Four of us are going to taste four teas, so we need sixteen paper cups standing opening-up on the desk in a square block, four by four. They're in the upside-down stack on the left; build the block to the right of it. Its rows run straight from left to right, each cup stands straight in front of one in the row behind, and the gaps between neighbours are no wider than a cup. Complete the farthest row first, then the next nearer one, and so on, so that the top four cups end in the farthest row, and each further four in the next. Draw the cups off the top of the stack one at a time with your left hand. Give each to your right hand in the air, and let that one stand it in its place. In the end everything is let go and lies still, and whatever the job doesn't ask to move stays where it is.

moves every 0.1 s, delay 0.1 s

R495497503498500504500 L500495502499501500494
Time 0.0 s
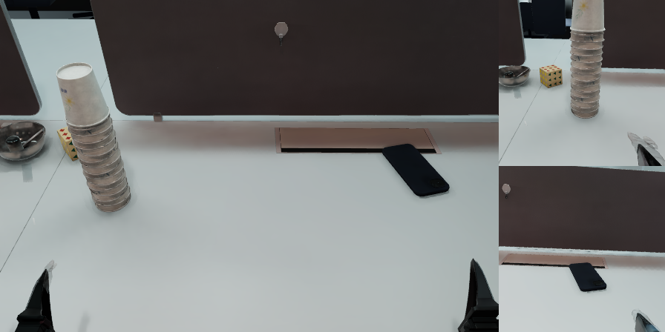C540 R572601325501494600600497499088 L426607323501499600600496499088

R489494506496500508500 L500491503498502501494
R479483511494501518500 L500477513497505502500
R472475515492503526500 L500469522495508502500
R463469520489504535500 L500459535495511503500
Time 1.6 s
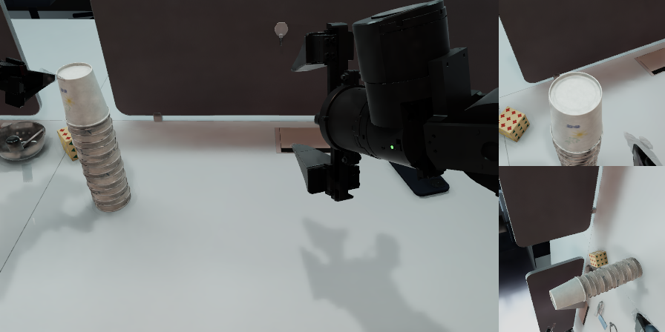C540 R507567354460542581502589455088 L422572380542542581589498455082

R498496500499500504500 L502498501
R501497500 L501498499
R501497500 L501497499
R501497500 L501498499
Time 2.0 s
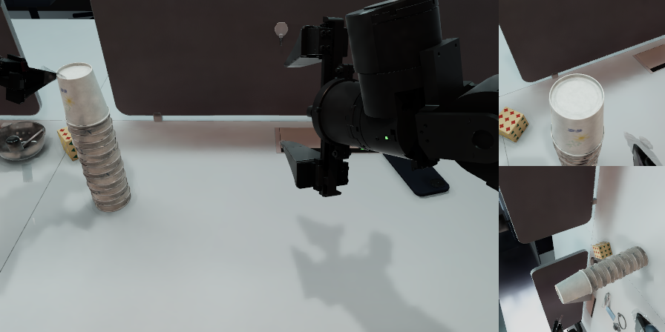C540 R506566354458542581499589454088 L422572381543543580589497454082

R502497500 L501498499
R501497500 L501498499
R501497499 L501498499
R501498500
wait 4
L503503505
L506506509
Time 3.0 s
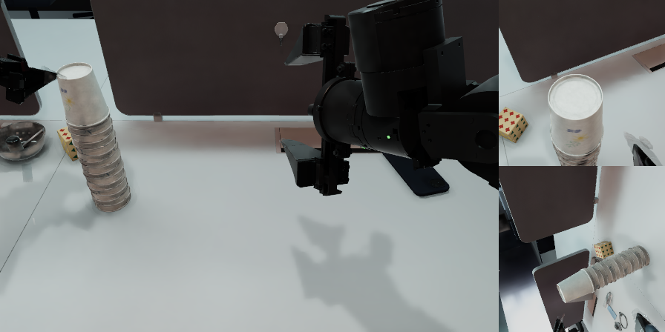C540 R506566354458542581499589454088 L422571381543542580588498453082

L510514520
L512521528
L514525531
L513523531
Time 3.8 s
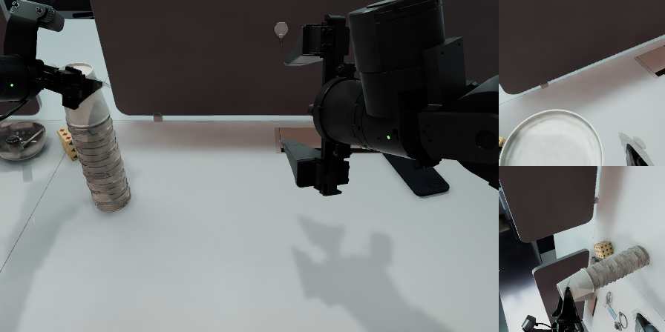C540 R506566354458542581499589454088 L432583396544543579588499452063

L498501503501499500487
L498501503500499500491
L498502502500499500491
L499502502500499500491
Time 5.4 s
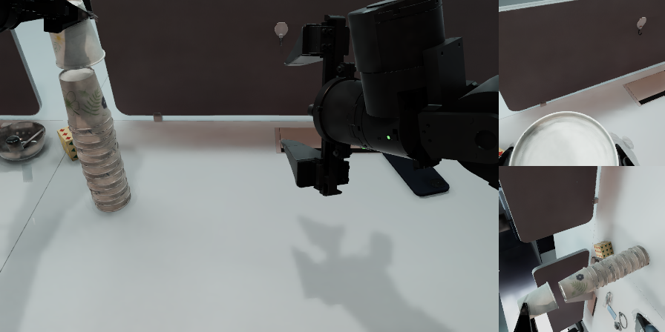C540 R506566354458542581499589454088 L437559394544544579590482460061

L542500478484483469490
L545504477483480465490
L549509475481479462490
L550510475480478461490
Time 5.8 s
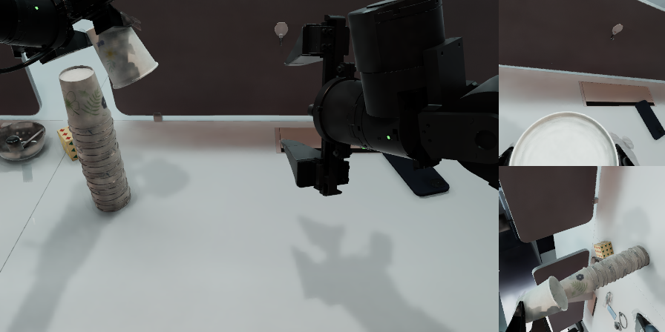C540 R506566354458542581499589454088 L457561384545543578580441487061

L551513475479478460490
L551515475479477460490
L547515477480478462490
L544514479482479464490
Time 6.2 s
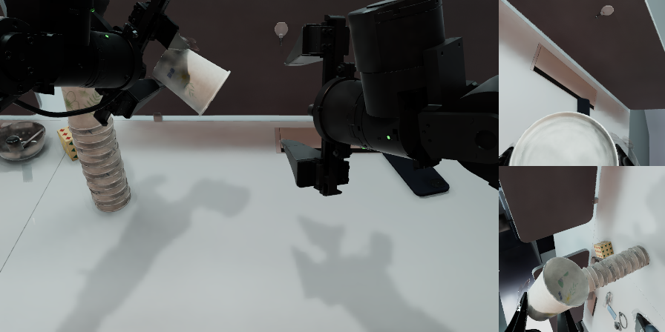C540 R506566354458542581499589454088 L479567374545544578542413525061

L537512482484481469490
L532511485486484473490
L520507490491488481490
L513505494494491487490
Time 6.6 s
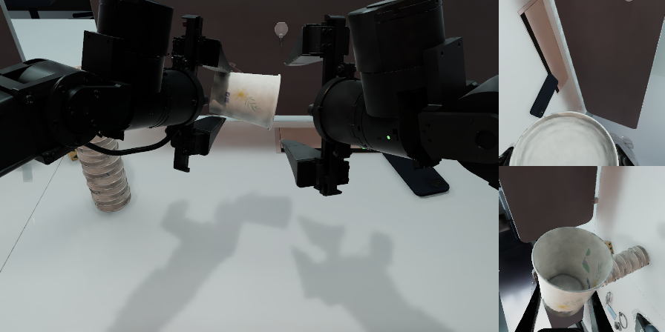C540 R506566354458542581499589454088 L493572367544543579505411546061

L505501498497494493490
L501499500499497497490
L498500501
L498500501
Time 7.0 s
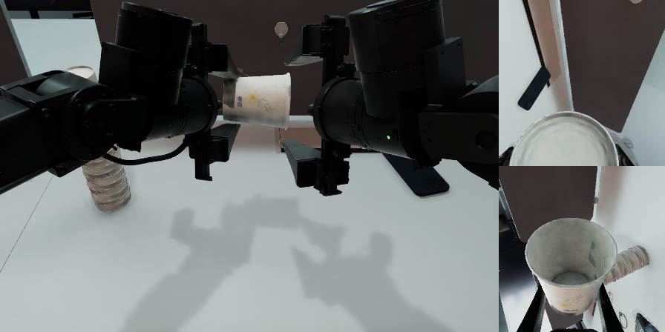C540 R506566354458542581499589454088 L494572367544542579499412548061

L498500501
L498500501
hold
hold
hold
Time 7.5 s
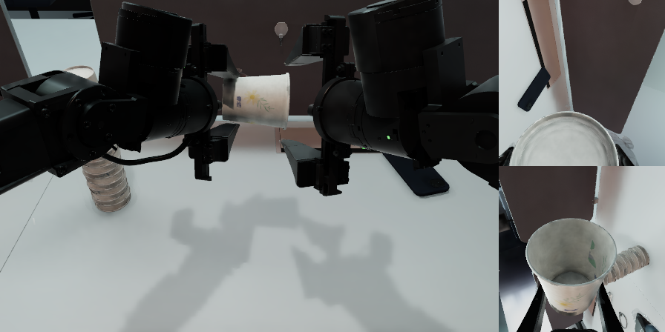C540 R506566354458542581499589454088 L494572367543542580499412547061

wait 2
R497504507
R493507515
R488514526
R485516533
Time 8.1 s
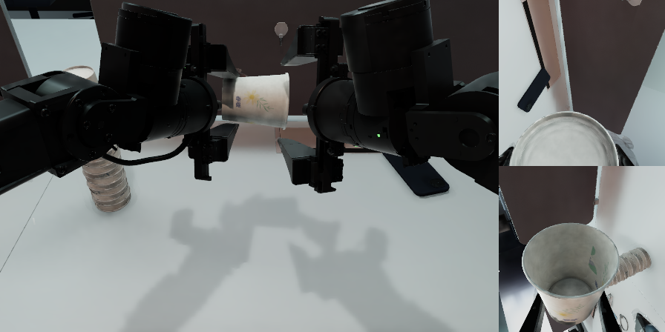C540 R503570360459542581499588453088 L493572367543542580499412547061

R487513530
R489510524
R494503513501500501473
R497499505501500501473
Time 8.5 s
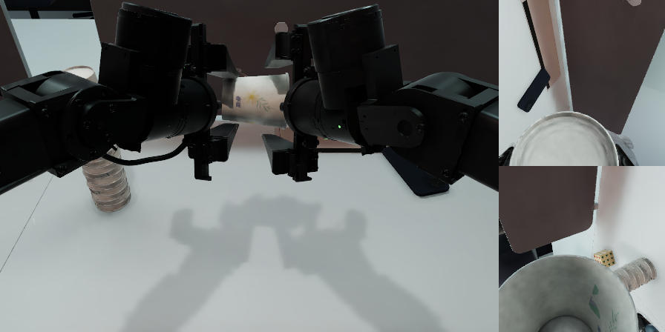C540 R500574368459542581499588453073 L493572367543542580499412547061

R499497501501500500485
R499498501500500500491
R499498501500500500491
R499499501500500501491
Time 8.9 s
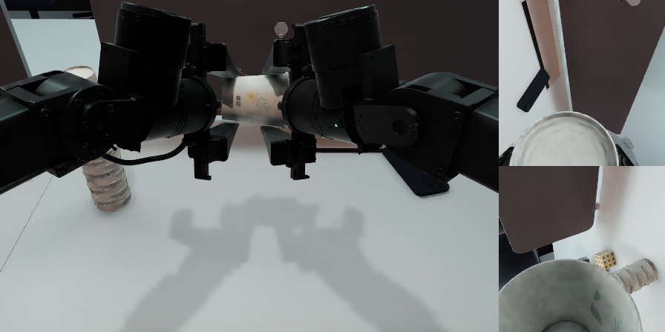C540 R500574368459542581499589454070 L493572367543542580499412547061

L501501500500500500522
L500501500500500500522
L495500497500500500515
R500501501 L490497494
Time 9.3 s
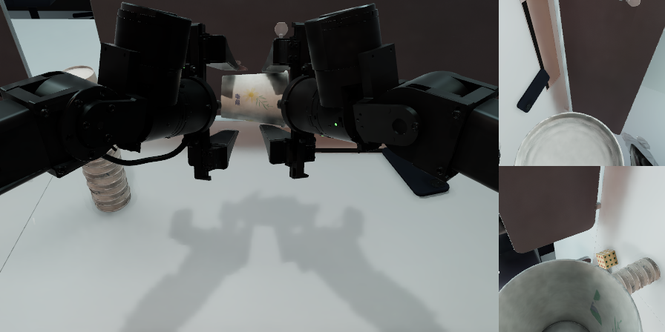C540 R500573368459541581498589454070 L493572367543542580499412547081

R497507509503497494490 L477494493500501501500
R494513517506495488490 L468495493500502502500
R491527526512488476490 L457498499505506512500
R490535532517483466490 L452500505510511521500
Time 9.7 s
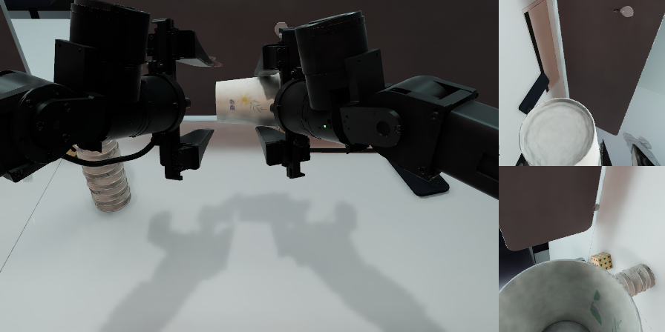C540 R497581375458542581520591463070 L478569365542542581506410543081

R488547538522478456490 L446503513517517533500
R486554540525476450490 L445505517521522540500
R485558541528473447490 L443507520525527548500
R485558540529472446490 L443507522527529552500
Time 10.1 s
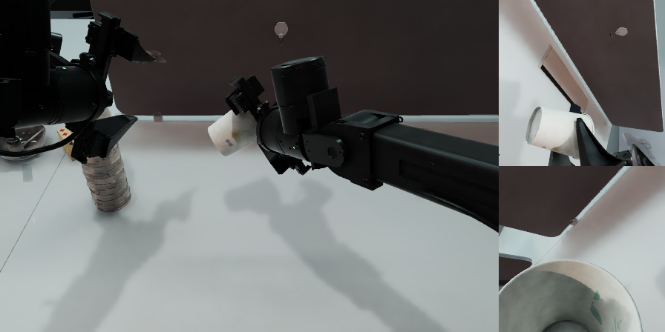C540 R492601389459543580569572497070 L457571371541542581550415519081

R487554537528474449490 L444507524528530553500
R489551533526476453490 L446506524528530553500
R492544524521480462490 L454505522526528548500
R494540517517484470490 L461505520523525543500
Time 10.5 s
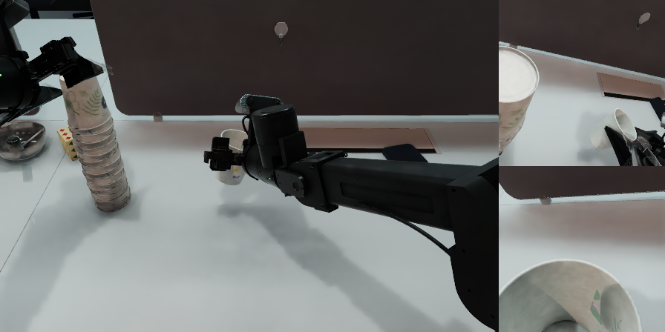C540 R489624401458543580591519537070 L434575380541542581589463474081

R496526509511491483490 L475503514517519532500
R498517504506495492490 L484502510512514523500
R499505502503498498490 L494500504507509512500
R500502500 L500501501503505504500
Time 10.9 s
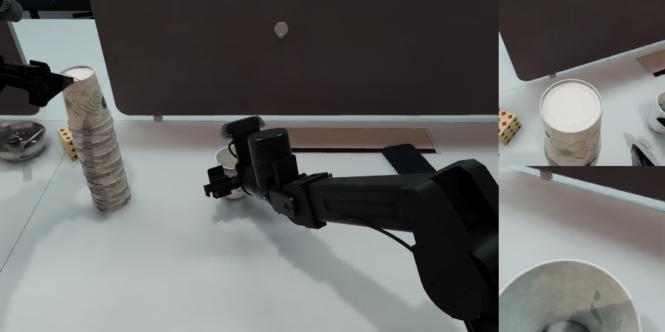C540 R487632404458541581589502546070 L425576385542542580589498455081

L502500499500503501500
hold
L502501499
L502501500
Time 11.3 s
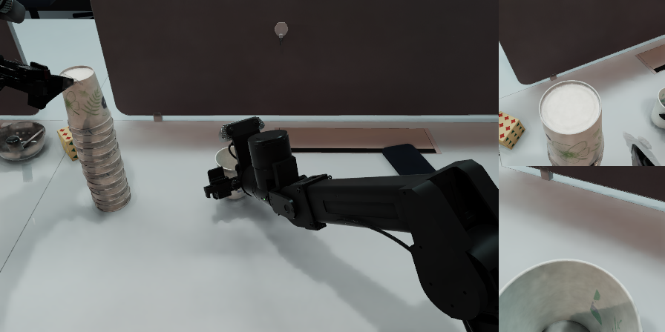C540 R488632403458542581589501546070 L425576385543542580589499454081

hold
hold
hold
hold
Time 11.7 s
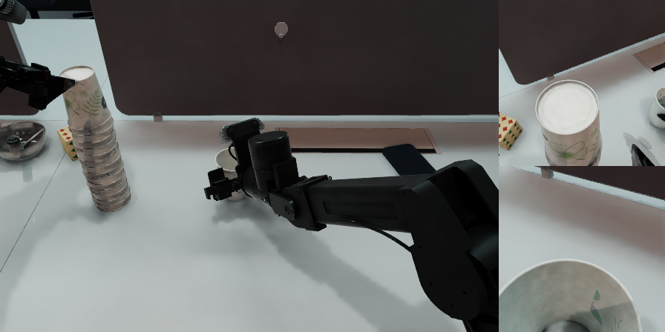C540 R488632403458542580589501546070 L426576385543543579588498453081

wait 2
R500501500 L503505506
R500504501 L506509512
R500506501 L509515522
R500509500 L513516529
R500509499500500499517 L511514527502499500493
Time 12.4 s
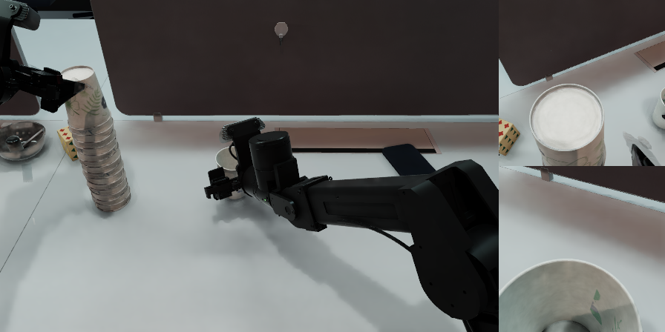C540 R488633403457541581589501546072 L429583393544544578588499452080

R500508499499500499517 L508511521502498499493
R500504499500500499512 L503502512502498499470
R500503499 L500498506501498500474
R502498495 L499492502501499500485
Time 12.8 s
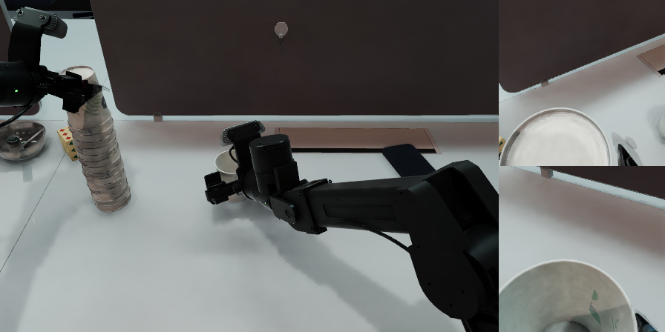C540 R488634403458541581589501546086 L431585397544542579588499452056

R503493492 L499490501501499500493
R505483487 L500479500500499500493
R506477483 L500468499499499500493
R507474480 L500459498
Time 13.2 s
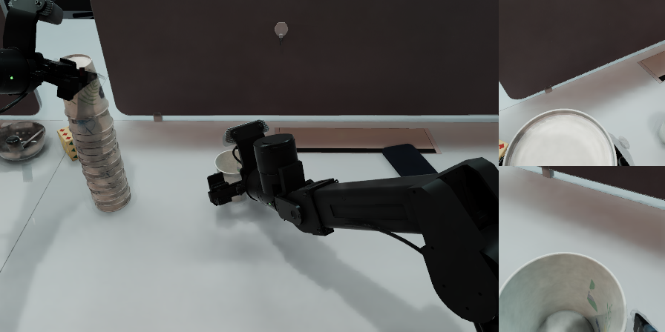C540 R490629399457541581588501547086 L431577397544541580588500452056

R508472478 L500459497
R508469477497502502500 L500467497497499499490
R508467476495504505500 L500474497496498498490
R509466474492507512500 L508489494493495492490
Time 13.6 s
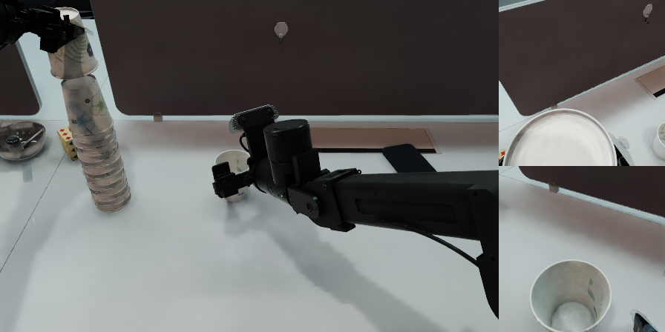C540 R493614390457540581589506545086 L431560397544541580588498453056

R510466472489509517500 L515499490490493486490
R511465471486512524500 L527501486487489479490
R511463470484515528500 L534497482487486474490
R512464469482517532500 L543498478485482469490
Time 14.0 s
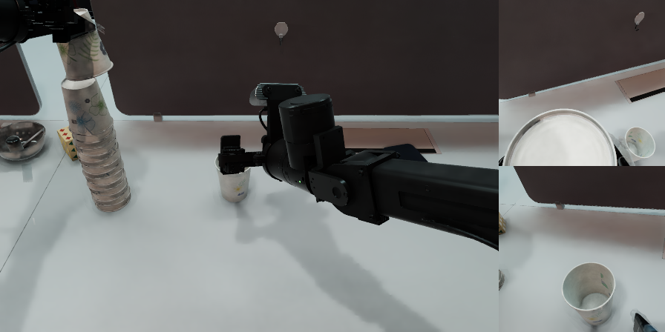C540 R498597379457539581588539528086 L443562391544544578589468468056

R512465469480518534500 L546501477483480465490
R512468470479519536500 L550506475481478462490
R512468471478519537500 L551508475479477460490
R511468473479519537500 L551510475479477460490
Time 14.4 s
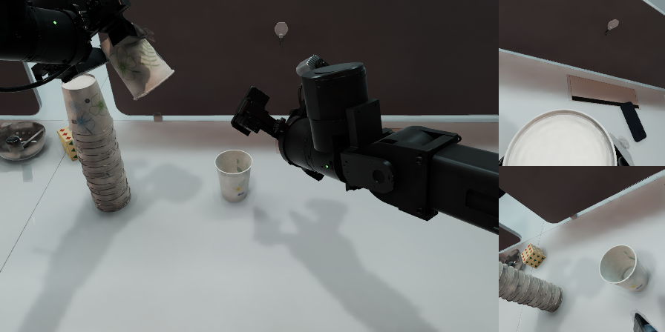C540 R502582368457540581563577496086 L465565380545544578569427501056

R511469474479519537500 L550511475479477460504
R510474476480518534500 L547511477480477462490
R509477478481517532500 L545510478482478464493
R507483482484515527500 L537509482484480469493
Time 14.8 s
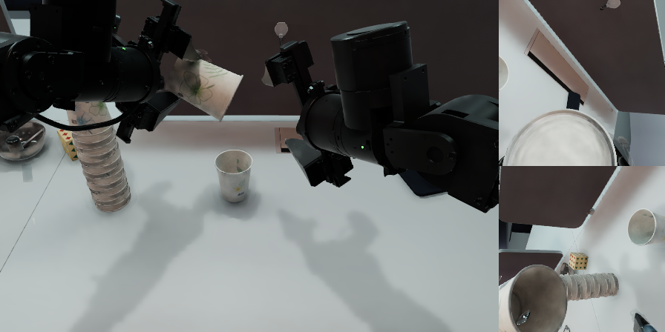C540 R505570359457540581522592467086 L485570371545544578527410535056

R507486485486513523500 L532507484486483472493
R505492490489510516500 L521504490491487480490
R504495493492507511500 L513503493494490486490
R502500497495504505500 L504500498497493492490
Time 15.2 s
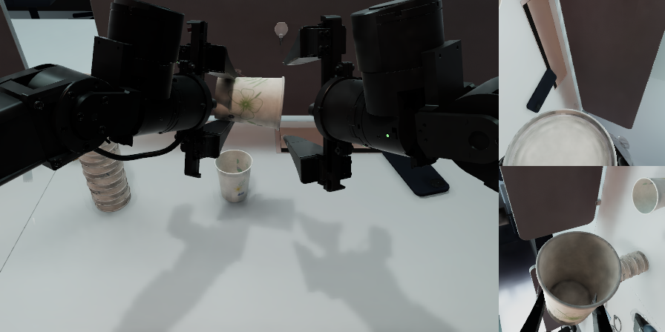C540 R506566355458541581500589455086 L494572367544543579502412547056

R502501499497502501500 L500499501499496496504
L498498502501497499500
R500503500 L498499502501498499490
R500503500 L498499501
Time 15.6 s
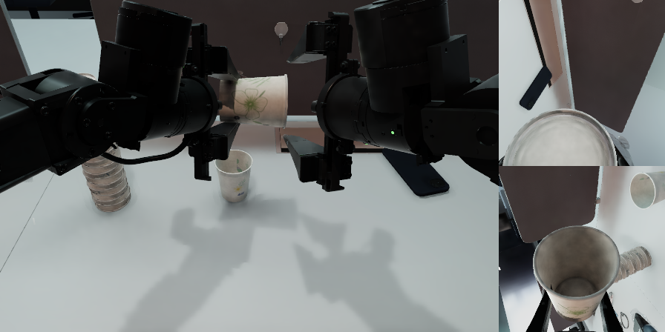C540 R507566355458541581499589454086 L494572367544543579500412548056

R500503500
R500503501 L499498501501498500504
R500502501 L499498501501499500490
L500499500500500500493
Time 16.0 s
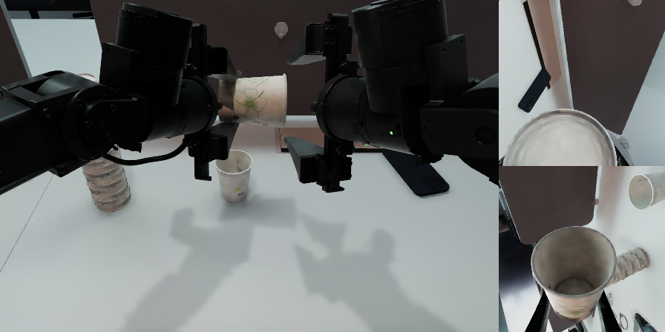C540 R507566355458542581499589453086 L494572367543542580499412547056

L500499500500500500493
L500499500500500500493
R496504506
R492507513
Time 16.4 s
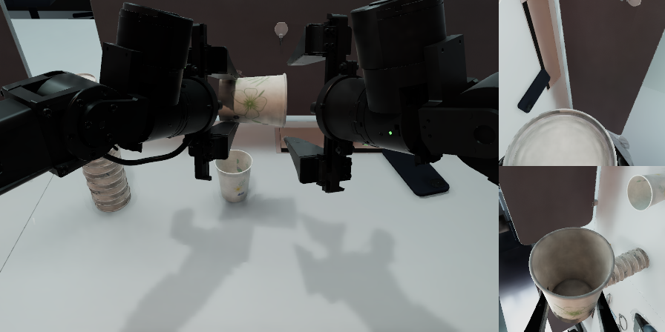C540 R506567355459542581499588453086 L494572367543542580499412547056

R487512523
R483513530
R485510527
R488507521
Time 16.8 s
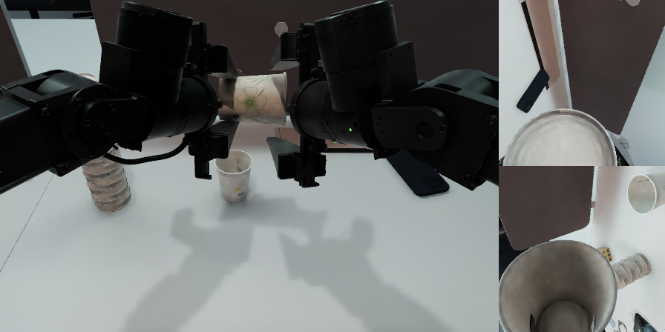C540 R500574365459544580500588452086 L494572367543542580499412547056

R493500511503499502473
R497497504502499501473
R499497501501500501484
R500499500500500500493
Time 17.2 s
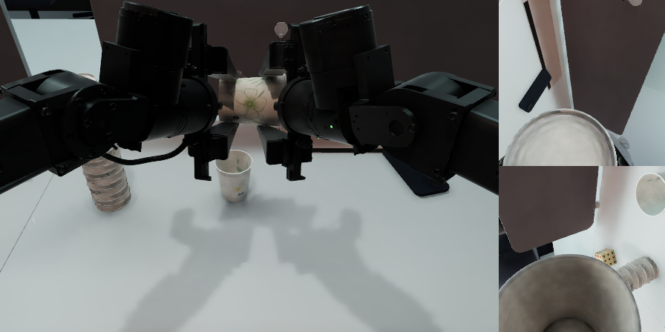C540 R499574367459542581499588453066 L494572367543543580500412548056

R501499500501500500493
R501499501501500500493
R500499501 L500499500501500500526
L500499500500500500526
R501499501 L494499497500500500518
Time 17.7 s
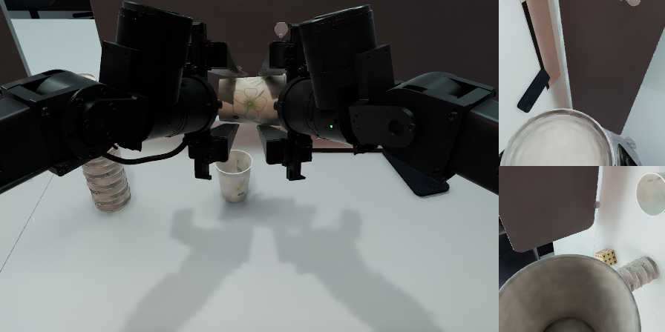C540 R499574368459542581499589454066 L494572367543542580499412547078

R501499502 L489499493
R503506509503497494490 L477498491
R505513516505494489490 L468497492500502502500
R508528526511488477490 L457499499505507512500
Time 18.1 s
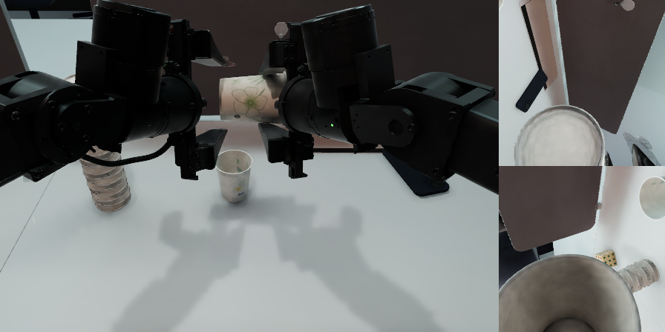C540 R501577372459541581509591459066 L483569365542540581500411545081

R508539531516483467490 L451502505509512521500
R509549537522477457490 L446508512516517533500
R510553540525474451490 L445511516520522542500
R510556542527472447490 L443512520524527549500
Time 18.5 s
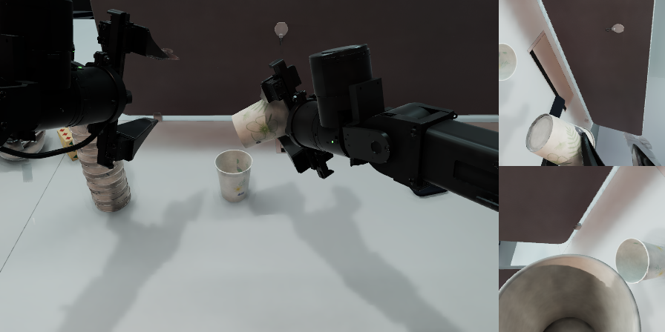C540 R506597386459543581563577491066 L460570371540541582542412523081

R509558541528471446490 L442513522526529552500
R508557536527472449490 L444514523527530553500
R507555532525474453490 L447513524528530553500
R504547523521479462490 L455512522525528548500
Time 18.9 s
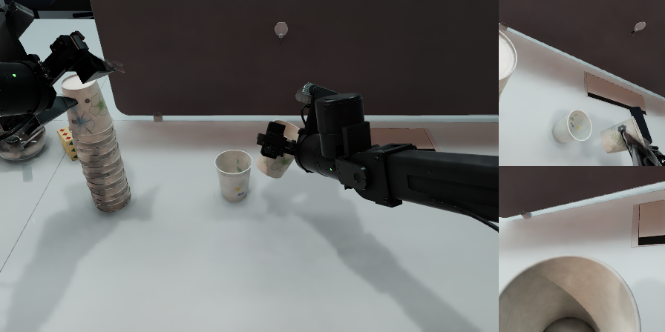C540 R510618399459543581591530529066 L438575379541542581584449484081

R501541516517483470490 L462510520523525543500
R498526509511489484490 L475507514516520532500
R497519503505494493490 L484506509511515523500
R498507501503498498490 L494504503506509512500
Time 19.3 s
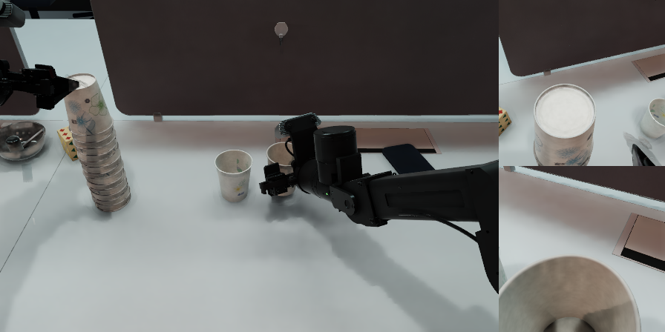C540 R511631403459543581589501545066 L425579385541542581590494457081

R498502500 L500503500502505504500
R498500500 L504502498500503501500
R498501499 L504502498
R498501499 L503502499
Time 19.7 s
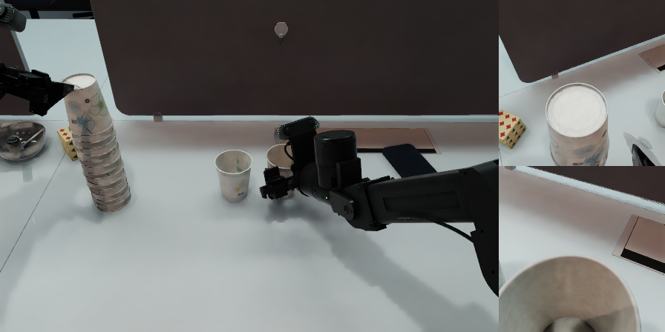C540 R511632403459541581589500546066 L424579386542542581589499454081

R498501499 L503502499
R498501500 L503502499
L502501499
hold
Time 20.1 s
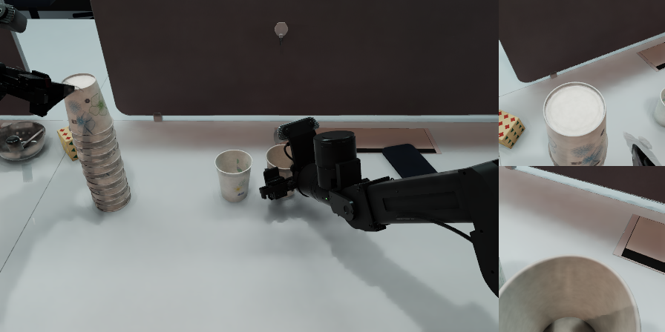C540 R511632403459542581589500546066 L424579385543542580589499453081

hold
hold
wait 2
R499502500 L503505506
R500504500 L507509512
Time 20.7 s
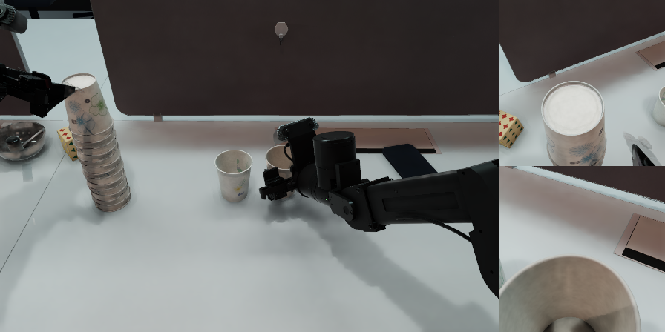C540 R511632403458541581589500546066 L424580386543543580588498453081

R499506500 L511514521
R500507500 L513516527
R500506499499500500521 L511514524502498500492
R500504499499500500521 L508511520502498499492
